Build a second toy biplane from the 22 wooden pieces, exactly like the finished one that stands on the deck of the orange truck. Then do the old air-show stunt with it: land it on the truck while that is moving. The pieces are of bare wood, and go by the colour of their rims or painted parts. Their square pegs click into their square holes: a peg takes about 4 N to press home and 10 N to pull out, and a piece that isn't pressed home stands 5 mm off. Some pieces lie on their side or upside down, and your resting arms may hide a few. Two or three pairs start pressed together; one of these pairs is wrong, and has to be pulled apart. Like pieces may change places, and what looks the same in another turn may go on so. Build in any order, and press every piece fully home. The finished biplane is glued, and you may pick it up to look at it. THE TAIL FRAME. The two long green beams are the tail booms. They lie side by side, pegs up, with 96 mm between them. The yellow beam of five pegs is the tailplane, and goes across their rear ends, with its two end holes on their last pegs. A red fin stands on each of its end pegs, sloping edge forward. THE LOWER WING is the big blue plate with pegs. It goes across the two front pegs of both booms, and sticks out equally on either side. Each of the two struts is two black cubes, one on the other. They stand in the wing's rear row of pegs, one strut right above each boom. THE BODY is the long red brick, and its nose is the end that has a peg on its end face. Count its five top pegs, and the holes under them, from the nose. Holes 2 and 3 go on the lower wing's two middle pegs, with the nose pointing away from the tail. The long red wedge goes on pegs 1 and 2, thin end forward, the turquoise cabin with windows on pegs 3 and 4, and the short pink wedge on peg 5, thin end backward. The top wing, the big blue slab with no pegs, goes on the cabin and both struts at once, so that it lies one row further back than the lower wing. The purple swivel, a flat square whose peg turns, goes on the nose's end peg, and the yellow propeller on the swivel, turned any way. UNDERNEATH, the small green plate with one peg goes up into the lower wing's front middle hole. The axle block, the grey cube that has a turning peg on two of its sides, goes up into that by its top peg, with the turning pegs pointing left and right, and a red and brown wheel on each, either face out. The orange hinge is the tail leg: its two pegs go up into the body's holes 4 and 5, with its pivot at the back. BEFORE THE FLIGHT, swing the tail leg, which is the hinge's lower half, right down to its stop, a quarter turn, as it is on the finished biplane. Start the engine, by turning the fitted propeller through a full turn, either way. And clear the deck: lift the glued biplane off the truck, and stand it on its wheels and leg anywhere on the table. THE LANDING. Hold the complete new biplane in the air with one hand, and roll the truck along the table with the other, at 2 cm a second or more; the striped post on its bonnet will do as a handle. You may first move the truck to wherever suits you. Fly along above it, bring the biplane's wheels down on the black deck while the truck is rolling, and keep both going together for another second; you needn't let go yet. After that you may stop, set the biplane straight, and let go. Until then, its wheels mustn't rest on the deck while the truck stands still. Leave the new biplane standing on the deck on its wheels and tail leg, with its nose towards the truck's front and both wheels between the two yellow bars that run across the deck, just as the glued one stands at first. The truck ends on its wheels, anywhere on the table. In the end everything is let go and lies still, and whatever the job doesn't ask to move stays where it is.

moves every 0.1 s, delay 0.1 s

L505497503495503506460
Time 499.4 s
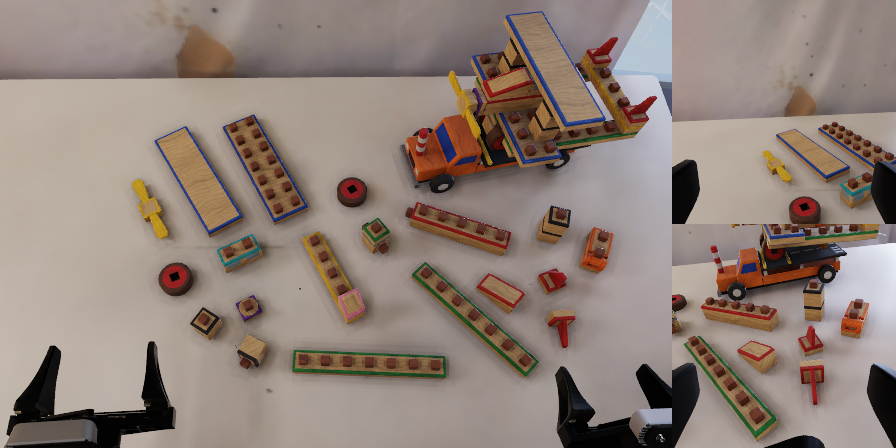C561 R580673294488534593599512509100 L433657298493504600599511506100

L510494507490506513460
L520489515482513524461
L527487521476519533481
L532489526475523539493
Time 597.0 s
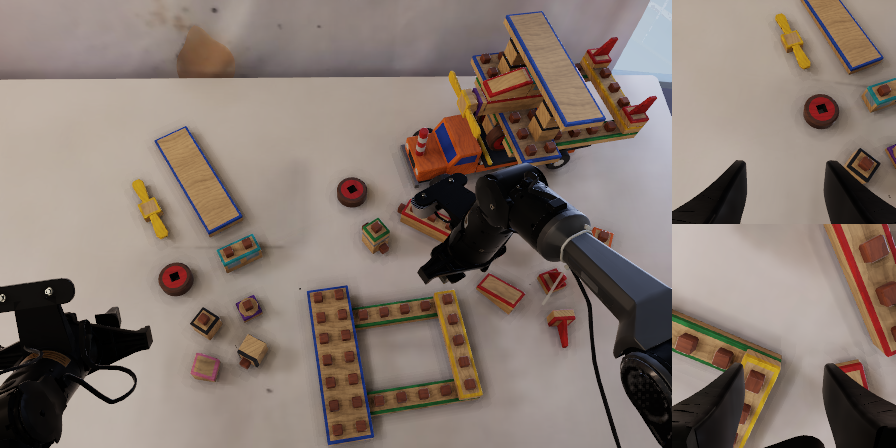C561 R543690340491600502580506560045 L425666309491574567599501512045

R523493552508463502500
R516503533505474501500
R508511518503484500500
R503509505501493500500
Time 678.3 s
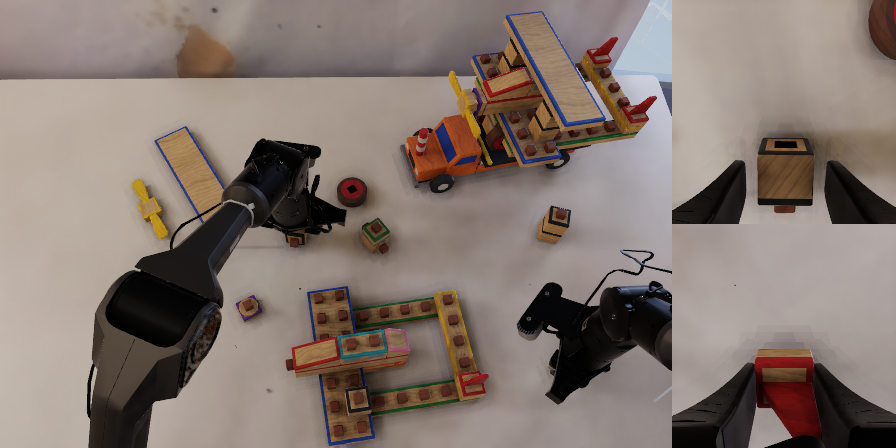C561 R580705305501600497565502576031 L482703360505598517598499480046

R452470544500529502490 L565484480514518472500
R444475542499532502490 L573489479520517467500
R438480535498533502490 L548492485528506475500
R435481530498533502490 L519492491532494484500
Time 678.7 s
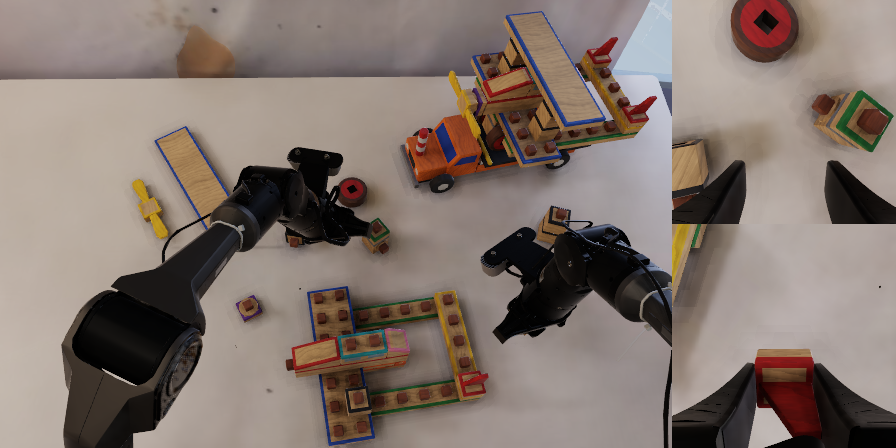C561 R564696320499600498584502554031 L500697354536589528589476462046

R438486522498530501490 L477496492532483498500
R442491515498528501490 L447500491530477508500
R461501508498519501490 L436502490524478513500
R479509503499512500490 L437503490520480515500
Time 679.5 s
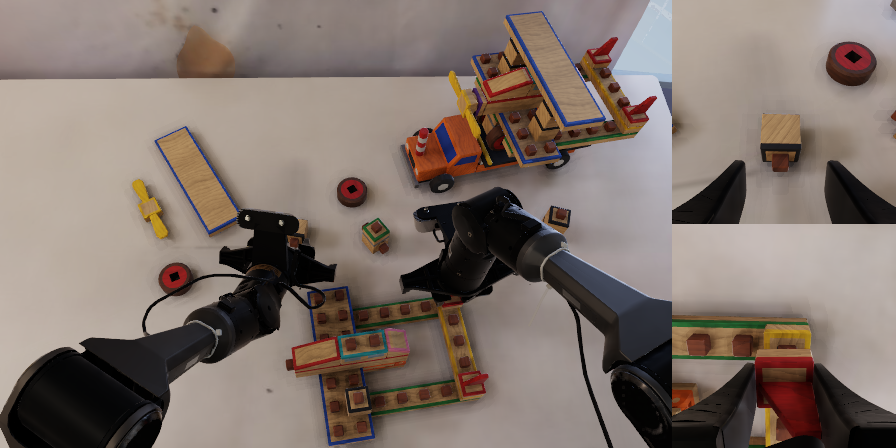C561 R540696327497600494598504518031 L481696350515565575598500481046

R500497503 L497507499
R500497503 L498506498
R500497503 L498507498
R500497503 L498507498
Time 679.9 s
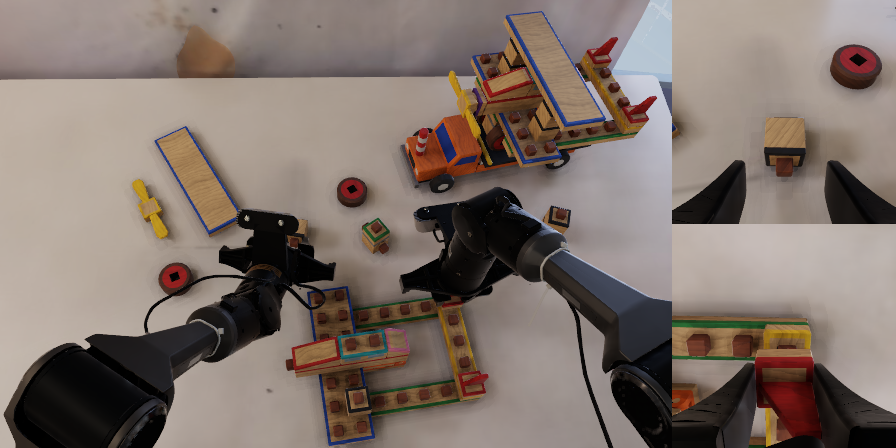C561 R540696327497600494598504518031 L480697351514564576598500481046

R500498502 L498506498
L499504498
L500502499
hold
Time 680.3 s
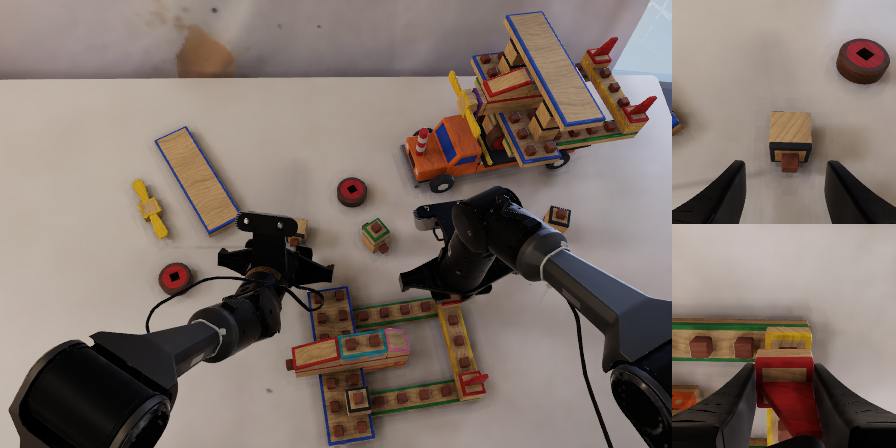C561 R540696328497600495598504518031 L479698351513564575598501482046

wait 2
R502501500501500500490 L503507508500501500500
R503502500502501500490 L506514516500502500500
R502504499 L507517523
R502505498 L507515527
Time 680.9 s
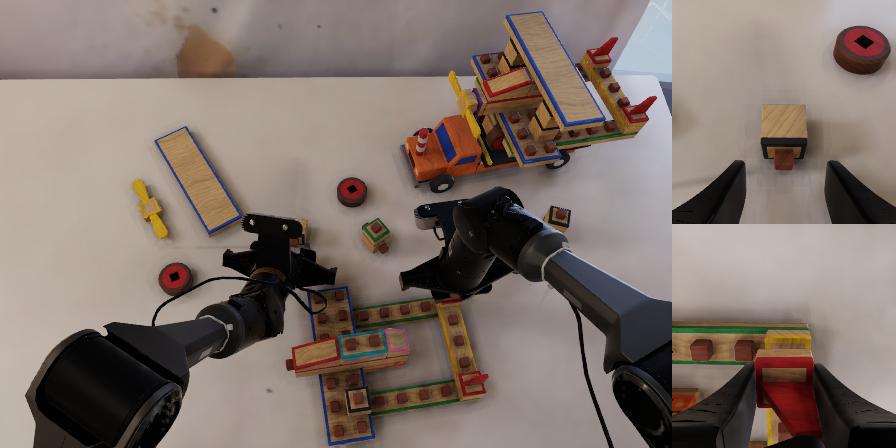C561 R540696328496600496598504517031 L481702352514566574598502480046

R503505498 L504510525
R502504498 L502507522
R502503498 L501502517
R502503498 L499500513
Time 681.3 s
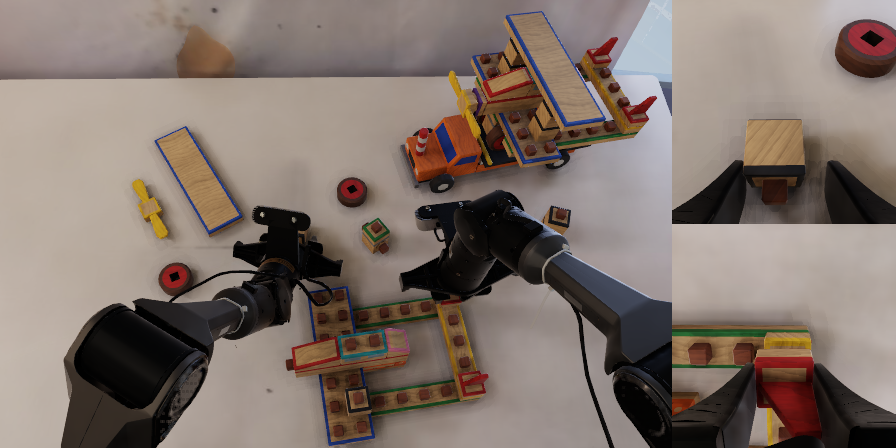C561 R540697329496600497599505516031 L483708358515566574598502479046

R503503498 L498497509
R503503498 L498496508
R502503498 L498495507
R502503499 L498494507
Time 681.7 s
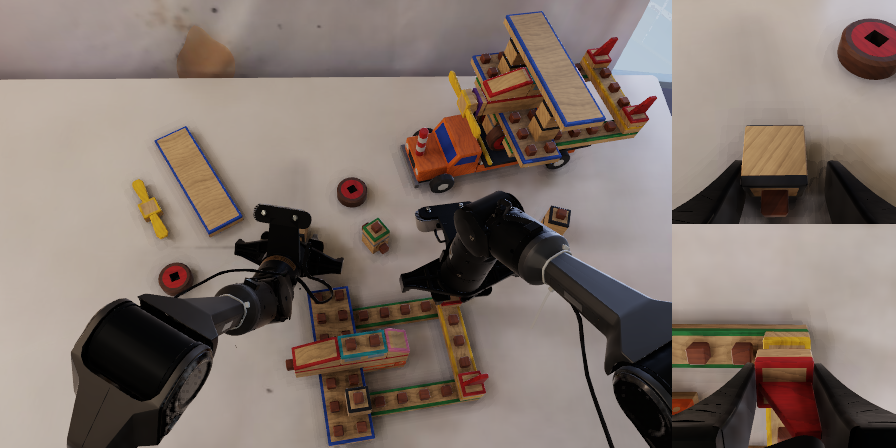C561 R540697328496600497599504516031 L483709359515566574598502479046

R501503499 L498494506
R501503500 L498495506
R500503501 L499495505
R499504501 L499497503
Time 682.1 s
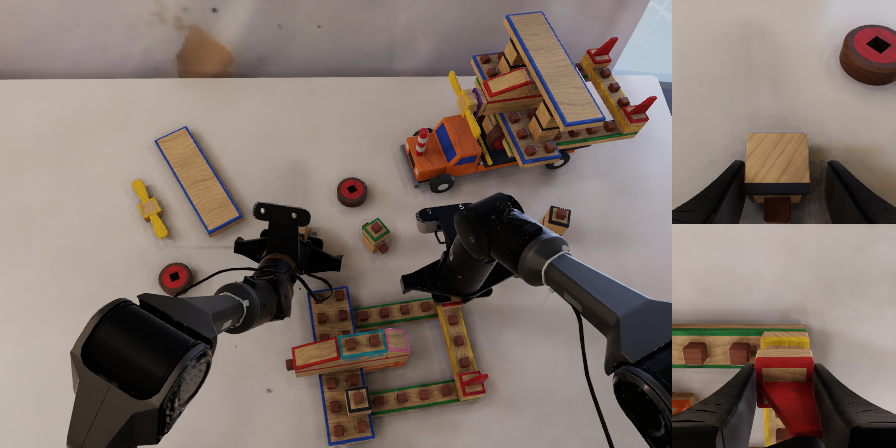C561 R540697328496600497599504516031 L483708360515565574598501479046

R499505501 L500498502
R499506501
R501511498499500498490
R502515495497500498490
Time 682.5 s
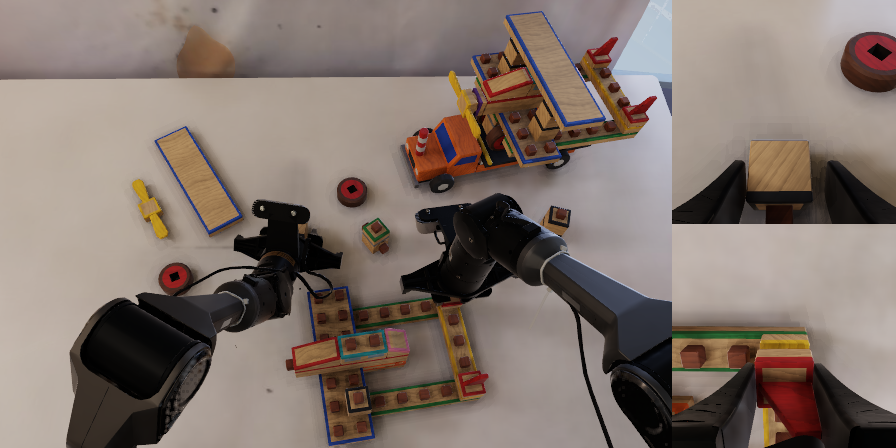C561 R540698328497600497599504516031 L483708361515565575598501480046

R504519491495500497490
R506524488493500496490
R506522488494500496490
R506519488494500496490
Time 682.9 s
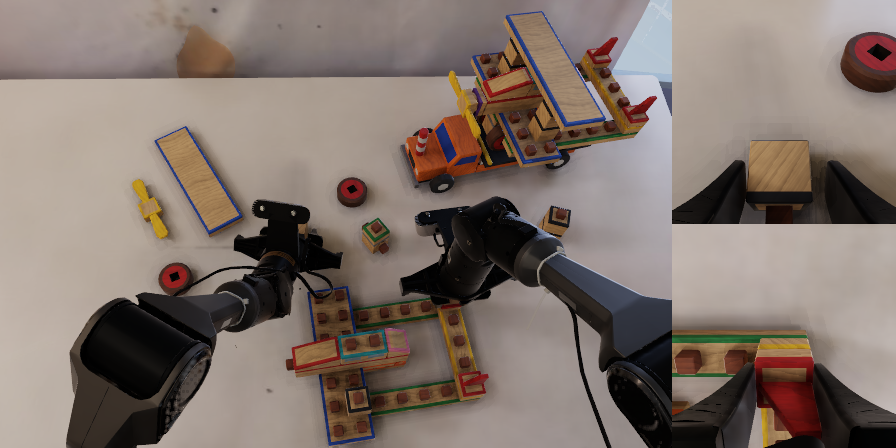C561 R540700328497600497599504516031 L483708361515565575598501480046

R503513492496500498490
R501506497498499499490
R500503499499499499490
R499500501501499500490
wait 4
L499500500
L498500501
L497499501
L497499501
hold
hold
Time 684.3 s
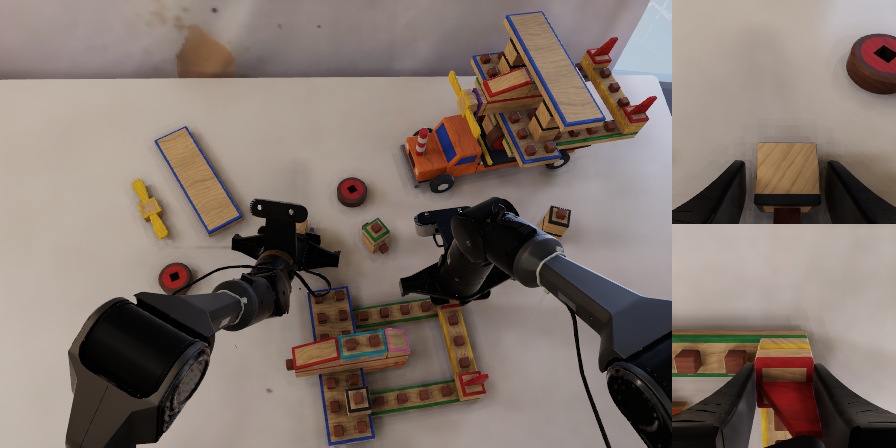C561 R540700328497600497599503516031 L482708361514565575598501481046

hold
hold
R500499500500501500516 L501500499500500500460
R500498500500501500516 L501500499500500500460
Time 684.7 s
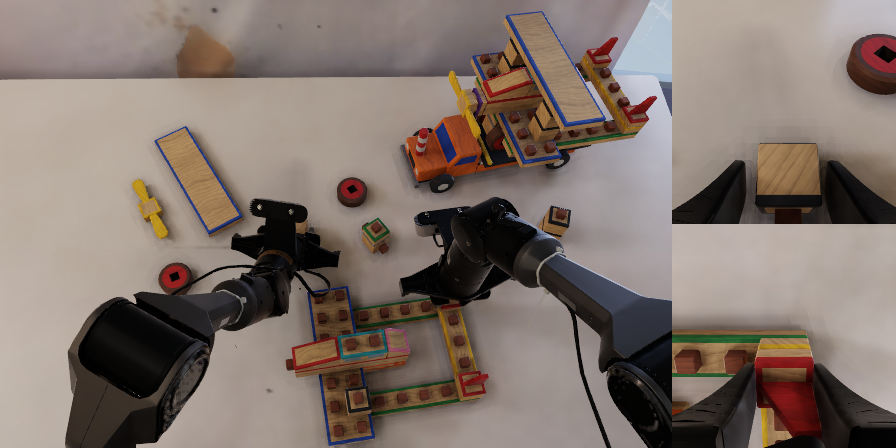C561 R540700328497600497599503516032 L482708361514565575598502480038

R501484501500501500513 L502486499500499498469
R502469500 L503472498500499497470
R518455515506507501500 L513451490498494482470
R534445529512512502500 L523437483495489468490
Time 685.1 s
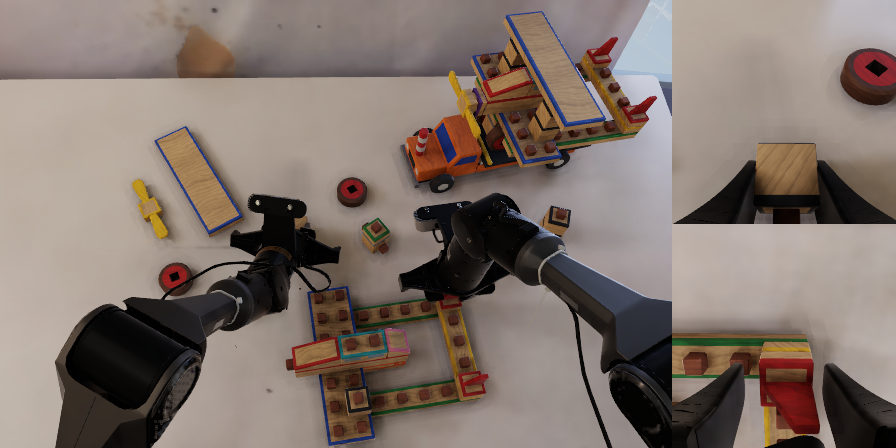C561 R540696330497600499599503516045 L483702361516564575598498481031

R553450539516518502500 L530437472490485456490
R564457542518521501500 L534443462485484451490
R572468539517522499500 L533455452478484450490
R575476536515522498500 L530466446473484451490
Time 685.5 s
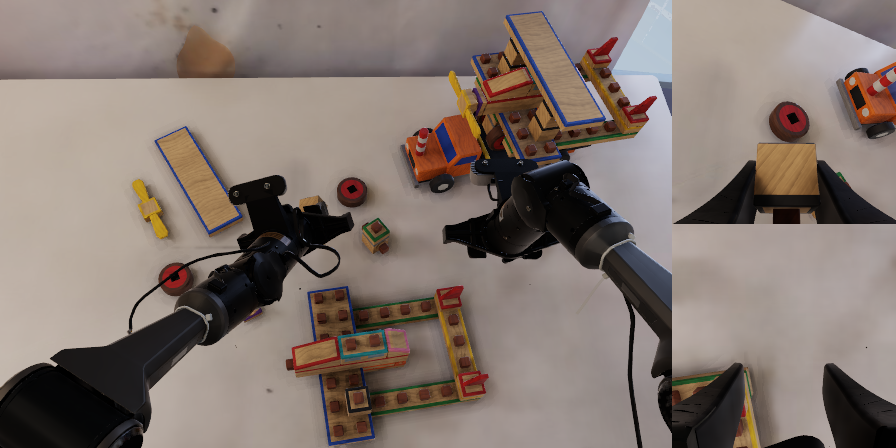C561 R557683343497598517600504498045 L492679354532559574588453500031

R572491528511520498500 L527479441467484454490
R567502520508518497500 L525487438463484456490
R545510513504512498500 L521499436458484462490
R527515509501507499500 L518507434456484467490
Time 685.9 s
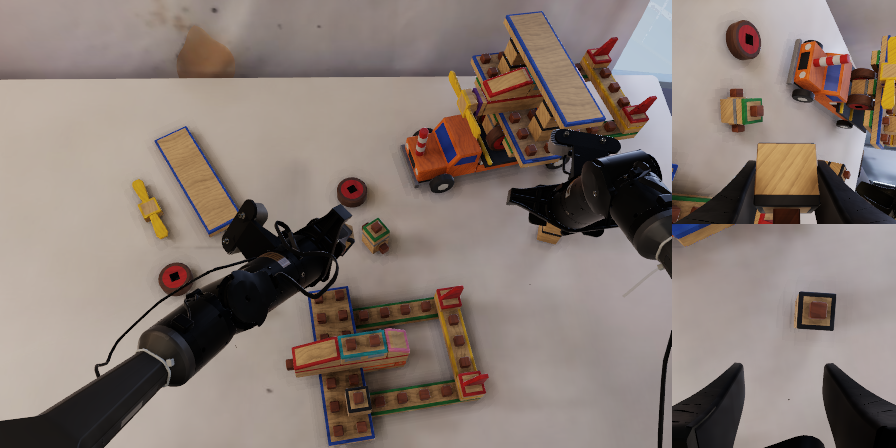C561 R579680353505595531597502478045 L501669335550560563549421537031

R511512504500503500500 L514516433453484472490
R505506501 L513521431450483475490
R503500499 L510526430448482480490
R503498499 L508529430446481484490
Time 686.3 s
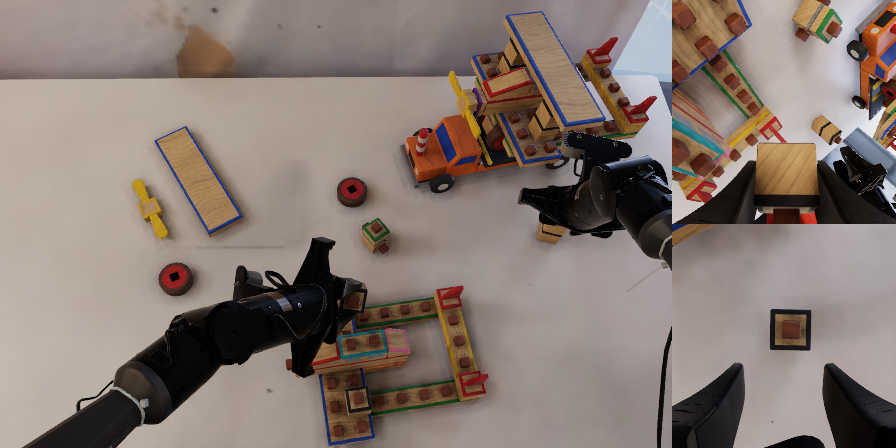C561 R583684355506595532597502475045 L505672314560568541513441579031

R503498498 L505533436450482489490
R503498498 L503536441454484493490
R502499498 L503533458469490497490
R501499499 L503530473481494499490
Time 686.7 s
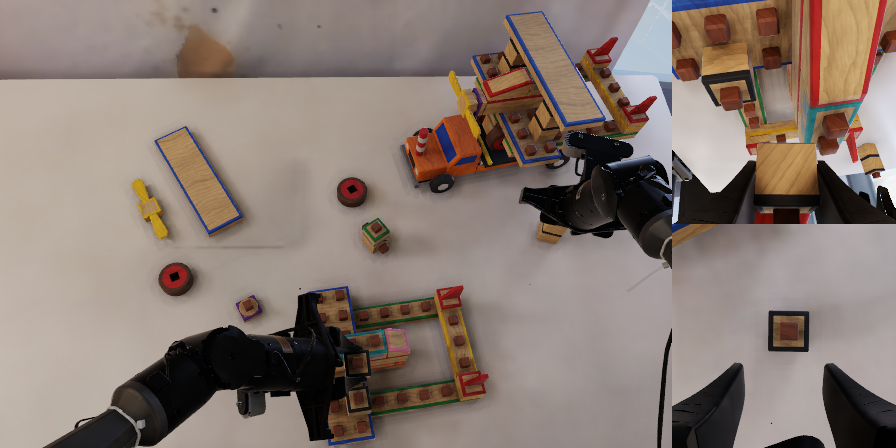C561 R584684355506595532597502474045 L507681295563575517489487599031

L502521486491498500490
L501513492495499500490
L501508495
L501507496
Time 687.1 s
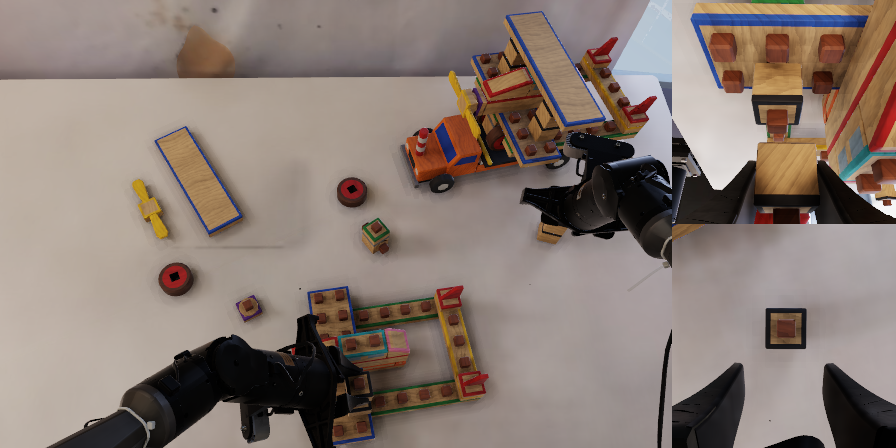C561 R584684354507595531596502474045 L507685291564576511485498599031

L500507496
L500507496
L500506496
L500504497
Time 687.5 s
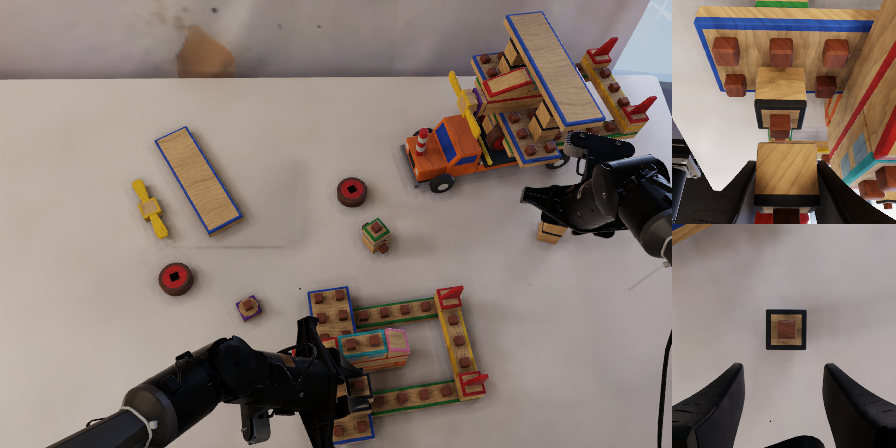C561 R584684354507595531596502474045 L507686290564576511485499599031

L500502499
hold
hold
hold
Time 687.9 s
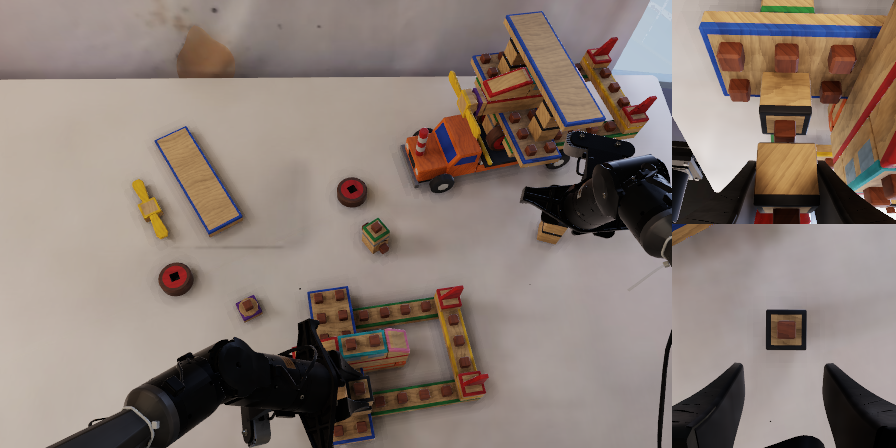C561 R584684354507595531596502474045 L507687290563577510485499599031

hold
R502510504 L500500499500501501490
R503521508 L499501499
R504528511500501500500 L500503499
R503530513 L500503499
R503525510 L500503499
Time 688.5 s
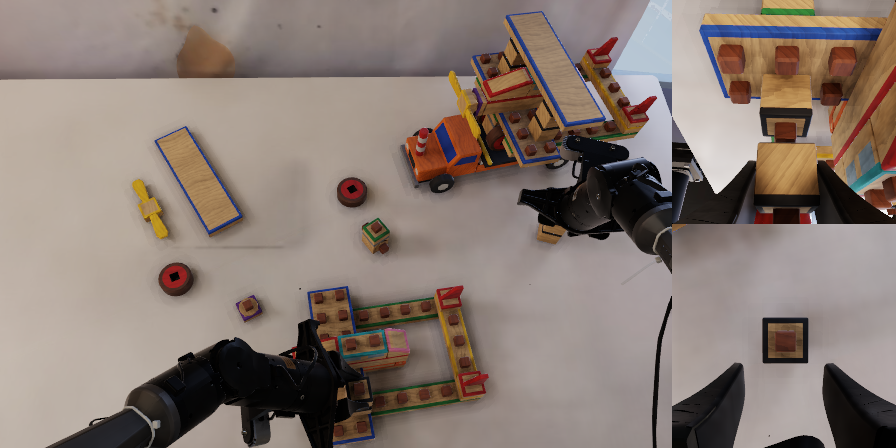C561 R585690357507595530596502473045 L507687290563577510486499599031

R503521508 L500503499
R502514505 L500502499
R502510503
R501506502
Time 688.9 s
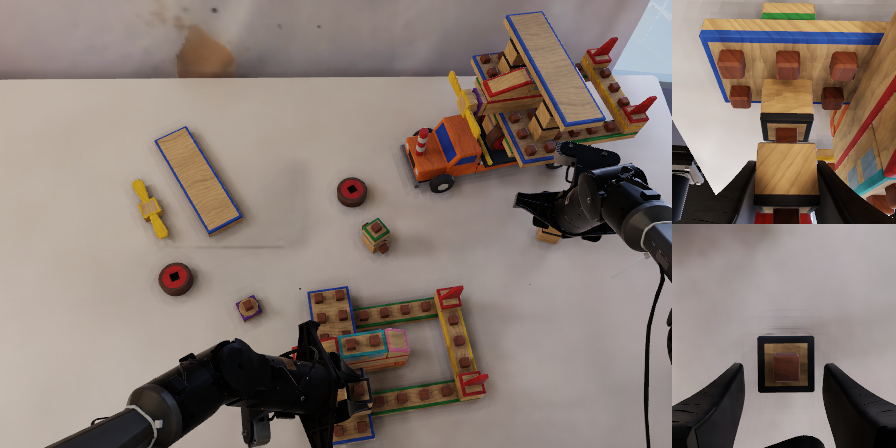C561 R585696359507595530596502472045 L507688289563577509486499599031

R501503501
R500502500 L500502500
L500502500
L500503500
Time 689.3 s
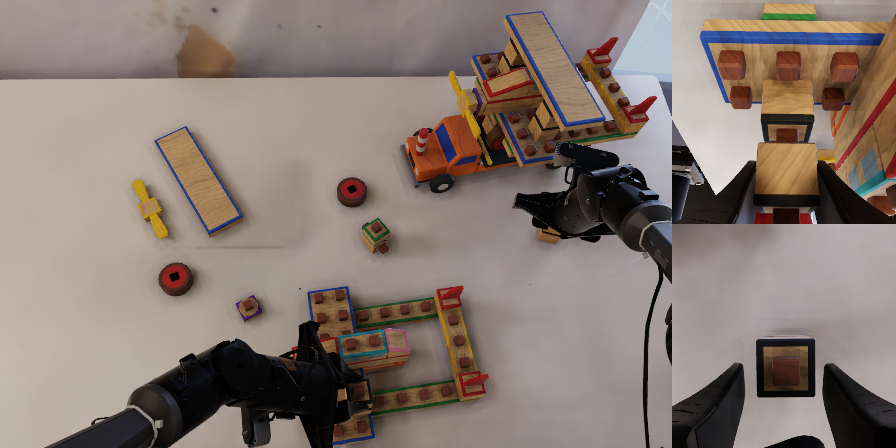C561 R585697359507595530596502472045 L507688289563577509486499599031

L500503500
L501503500
L501503501
L501504501
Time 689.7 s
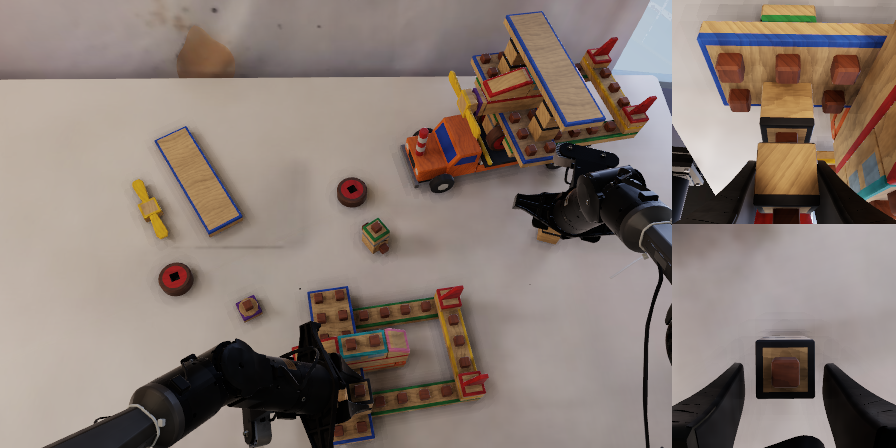C561 R586697359507595531596502472045 L508689290563577509486499599031

L501504500
L496511497500501502490
L492518495499501504490
L486527491498502508490
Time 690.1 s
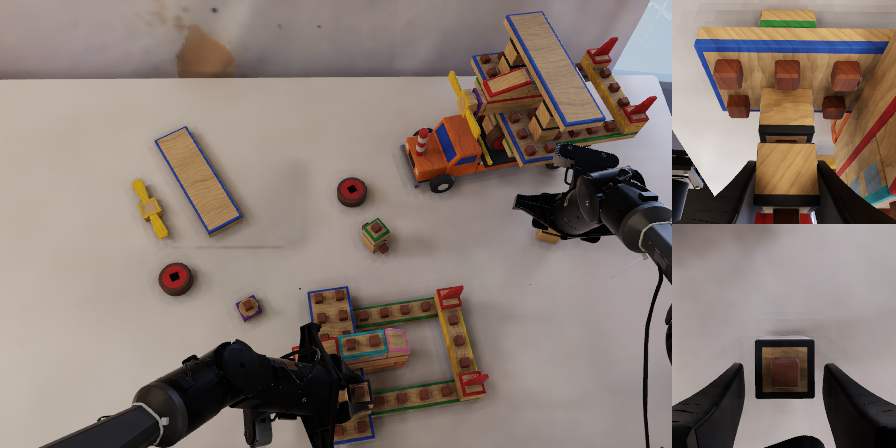C561 R586697359507595531596502472045 L508691290563577510486499599031

L481535487496502511490
L481531487496502510490
L483528489497502509490
L490516494499501505490
L496504498500500502490
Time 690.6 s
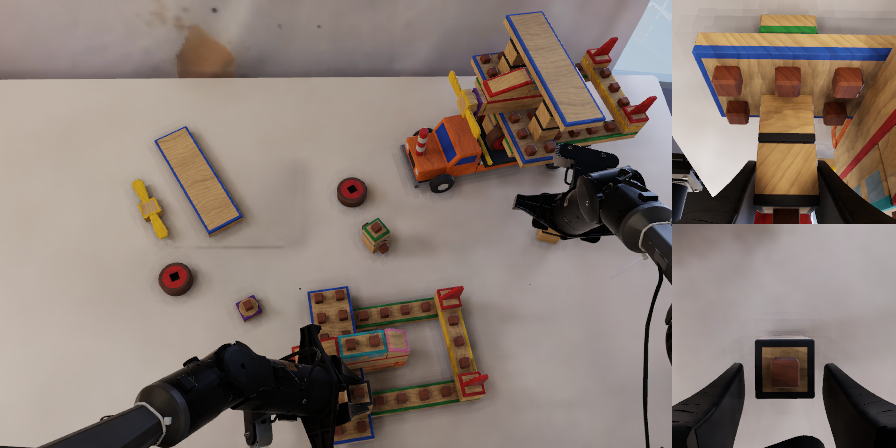C561 R586697359507595531596502472045 L507692289563577510486499599031

L500499501501500500490
L503497502500500499490
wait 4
R500500500500500500460 L500499501500500500515
R500500500500500500460 L500499500500500500515
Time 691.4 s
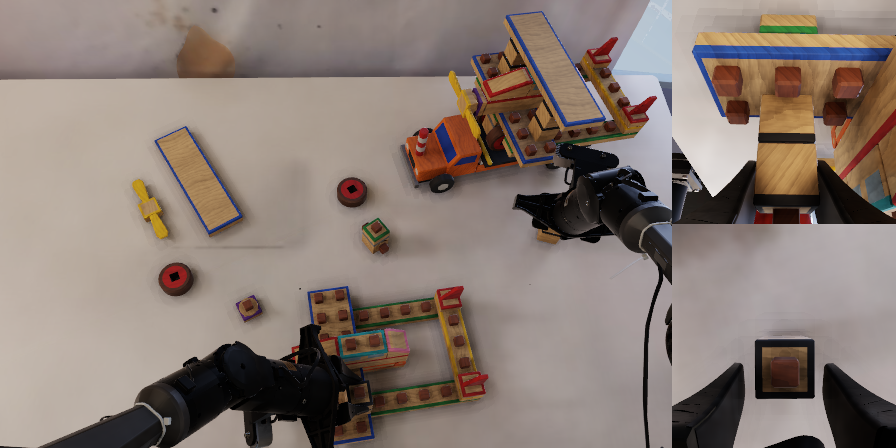C561 R586697359507595531596502472038 L507692290563577510486499599032

R497488500500499500469 L492487500501501500512
R493475499500497500470 L484476500
R469471493501488500470 L485466522510510504500
R445470488503479500490 L490461546518518507500
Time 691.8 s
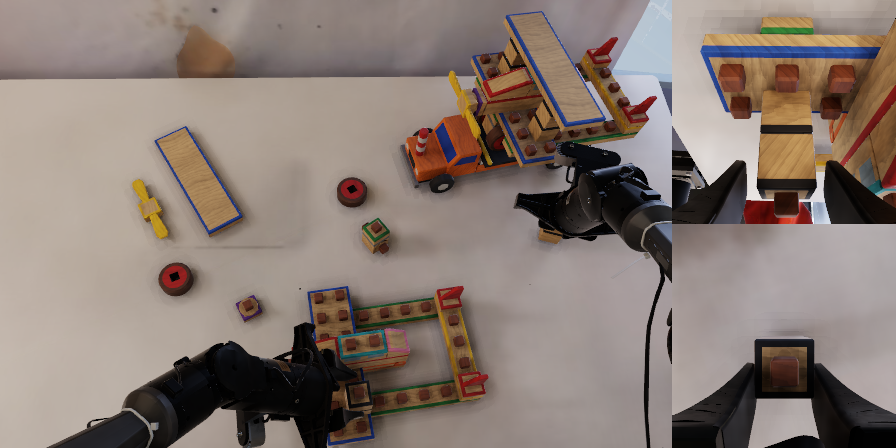C561 R585695359507595530596501474031 L505688290562578510488497599045

R427476482503471500490 L492465567525523512500
R423483475502467500490 L490473576527525515500
R425487470501465499490 L483485577525525519500
R426487468502463499490 L476490576523524521500
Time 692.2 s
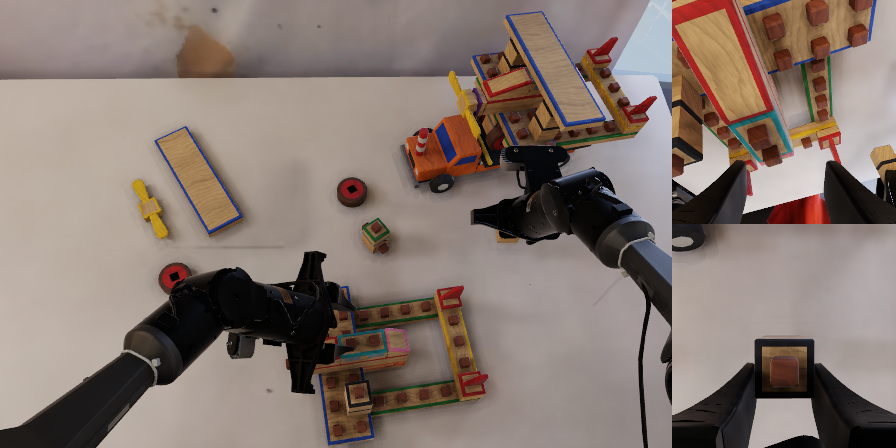C561 R562687352497594533600501505031 L503678311556581516513472595045

R428487466502461499490 L468495575521522523500
R429486463502459498490 L462498574519521525500
R431487459502456498490 L455501572516519526500
R433487455501454497490 L450504570514517526500
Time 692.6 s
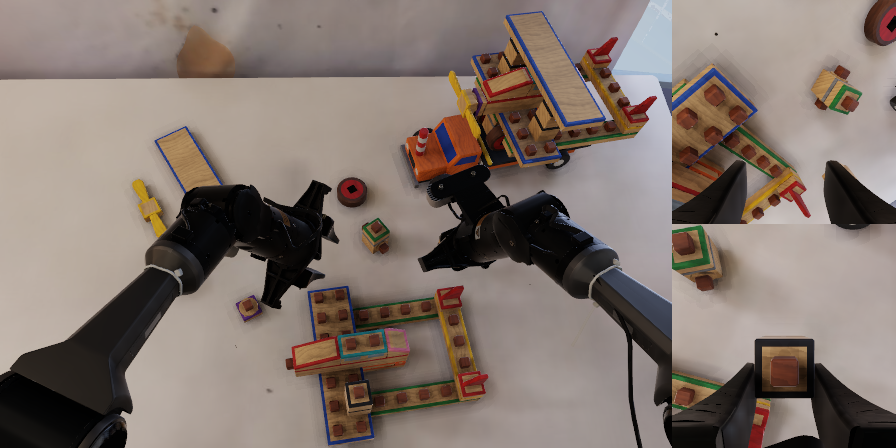C561 R539684341485594531588499548031 L494678337541589522544460580045

R437489455500450496490 L444506566512516526500
R440489456499448495490 L441507562510515527500
R446488466499446496490 L436509558507513527500
R453491475497446497490 L433510555506511527500
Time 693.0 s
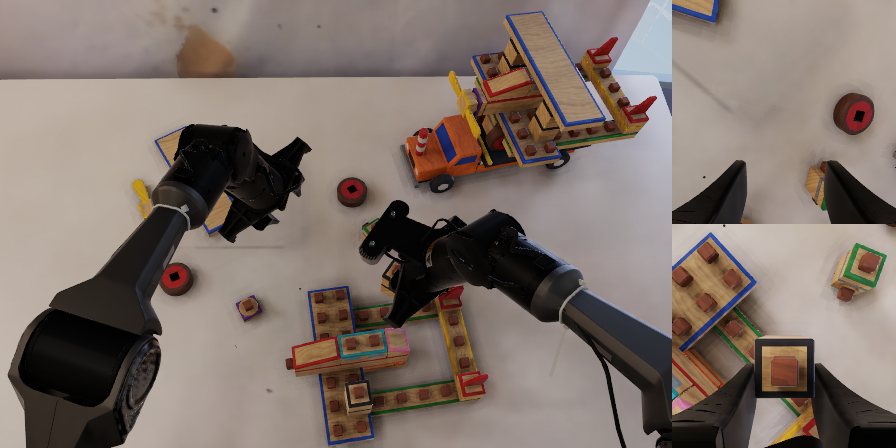C561 R519681326475595519548495587031 L477682359520594528568466565045

R464499489496450498490 L428511550504510528500
R472506498495454500490 L425512546502509528500
R480512499495469501490 L430514538500507525500
R487515497496483501490 L435517531499506522500
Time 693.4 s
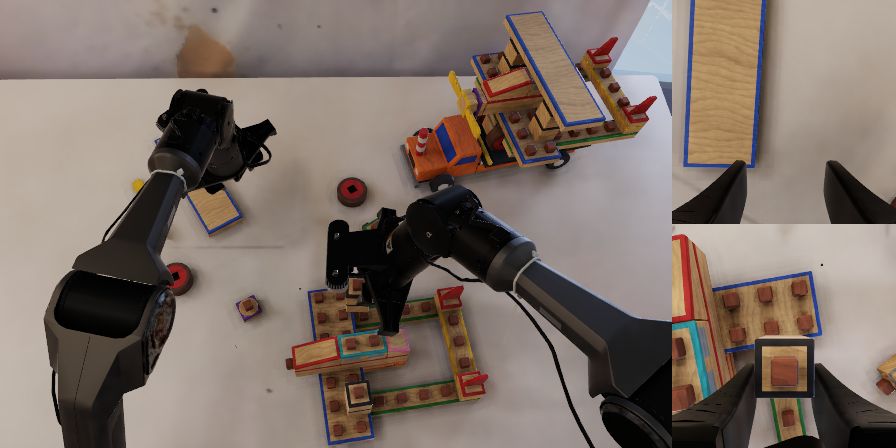C561 R507682323471596500496499600031 L456688375497595530582486555045

R492509496498494501490 L454516521499504515500
R495502497499498501490 L470514514500502509500
R495498498 L483505508501500505500
R496498498 L490497506502500503500
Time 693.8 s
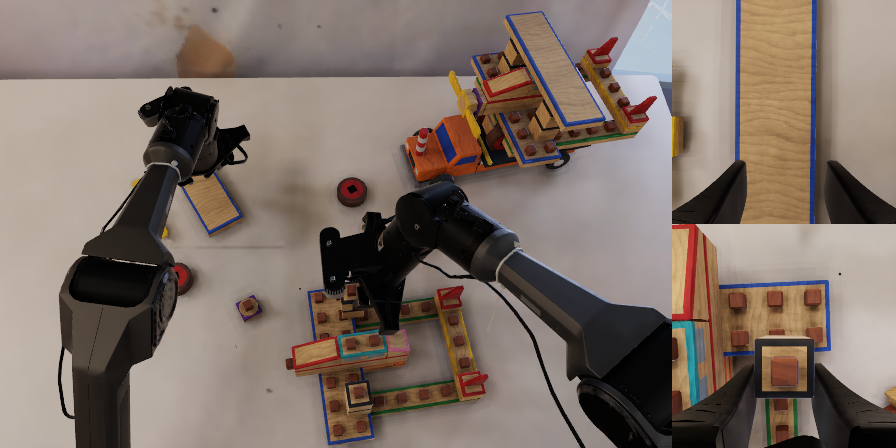C561 R506685323472596495488501599031 L443697381484595527586500551045

R496498498 L493491506503500502500
R496498498 L493489506504500501500
R497498499 L493490505503500501500
R497498499 L493490505503499501500
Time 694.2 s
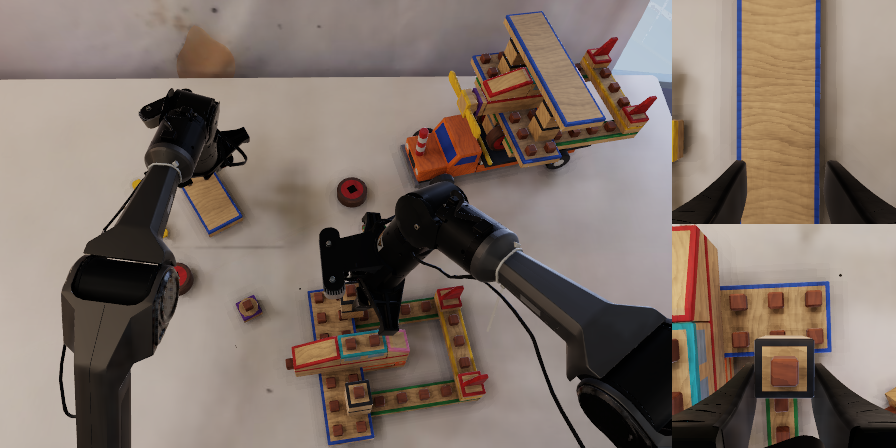C561 R506685323472596495488501599031 L442698382484595527586501550045

R498499500 L494491504
L496493502
L498495501
L500497500
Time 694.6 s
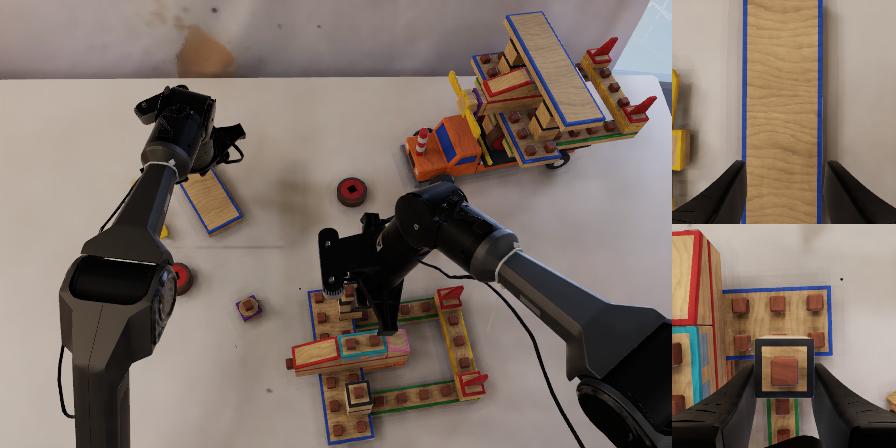C561 R505685322471596495487501599031 L441696383483594528586501551045

hold
hold
hold
hold
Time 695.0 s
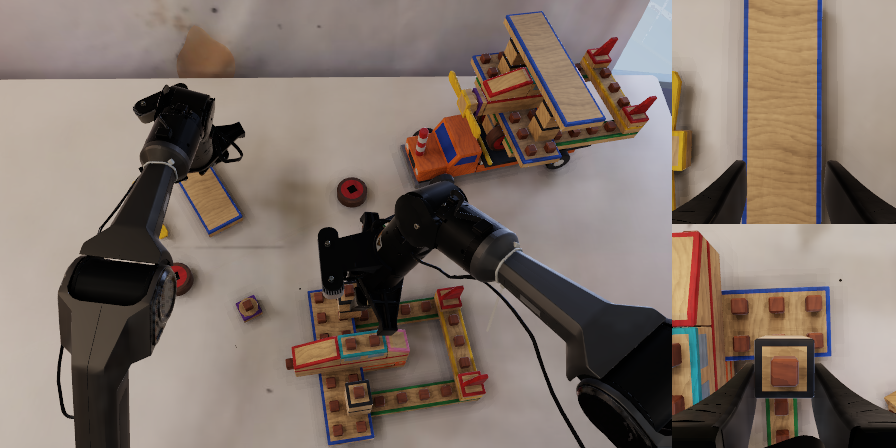C561 R505685323471595495487501599031 L441695383483594529586500551045

hold
R498501498499497501490 L499503501500500500533
R495502495499495502490 L498507502500500500533
R495503495499495502490 L497514504500500500519
R496503495499497502490 L495521505
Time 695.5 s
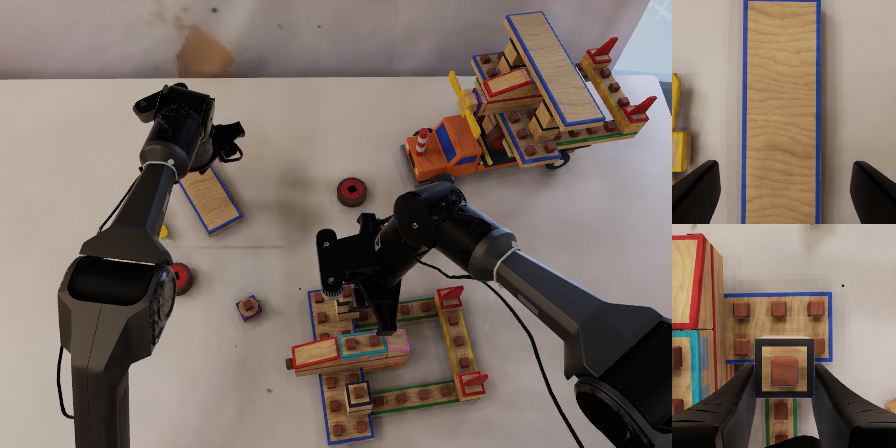C561 R504685322469595494484501599031 L441695383483594530586500551076

R498504497 L494529507
R500504498 L493535507
R501504498 L494532506
R502504498 L495526506
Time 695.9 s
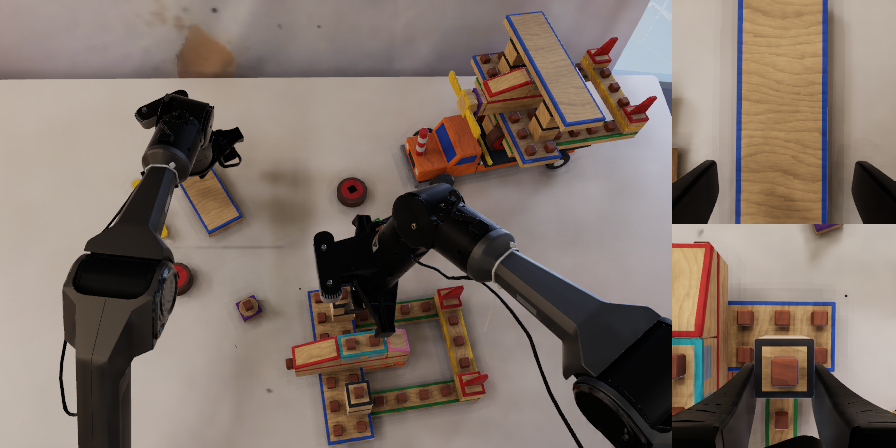C561 R503685321468594493482501598031 L439703385483594529586500551077

R502504498 L497517505
R502504498 L498511504
R501504498 L499507503
R500503499 L499505502
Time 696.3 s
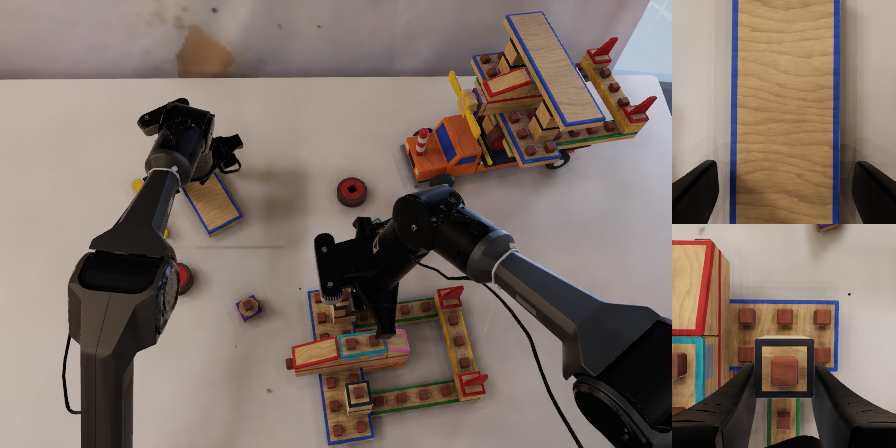C561 R503686321468595493482502598031 L438707386483594529586500551077

R500503500 L499505501
R500503500 L499505501
R500503500 L499505501
R499503500 L499504500
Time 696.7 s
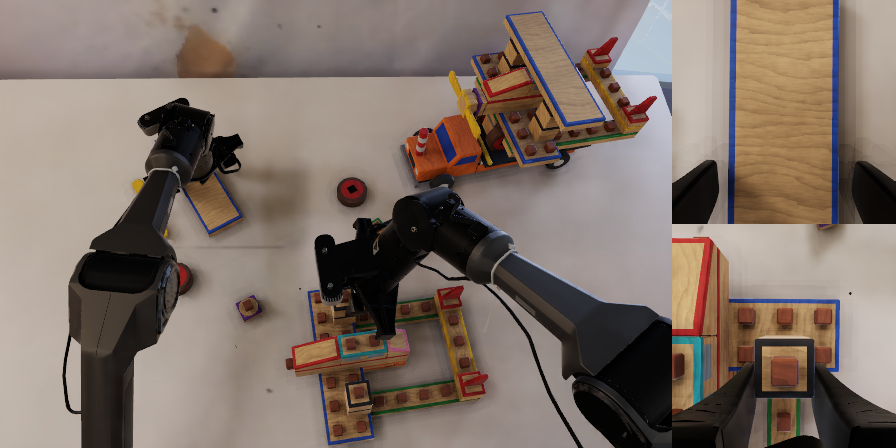C561 R503687321468594493482502598031 L438708387483594529586500551077

R499504501 L500502500
R499506501
R504516498498499497490
R509526495497499494490
